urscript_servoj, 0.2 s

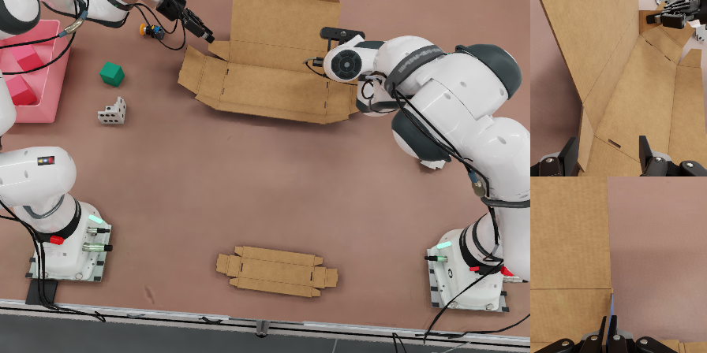R joints 75 42 -44 -120 -47 181 97, 572 -163 60, 62 -3 -78, -6 -100 -1, 4. L joints 16 47 -35 -97 -32 128 74, 609 220 104, -19 -75 -63, -82 -23 52, 60. Camera -302 3 1166, 39 1 -92, 7 -100 2
servoj([1.3027, 0.7341, -0.7664, -2.0867, -0.8118, 3.1538, 1.6891]) # right
rq_move(244) # right
servoj([0.2718, 0.8245, -0.6043, -1.6843, -0.5588, 2.2269, 1.2918]) # left
rq_move(83) # left

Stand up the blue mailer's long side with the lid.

servoj([1.5958, 1.0269, -1.0644, -2.0964, -0.7830, 3.3410, 1.9013]) # right
rq_move(255) # right
servoj([0.2615, 1.0640, -0.6102, -1.3327, -0.4505, 1.9613, 1.4632]) # left
rq_move(55) # left
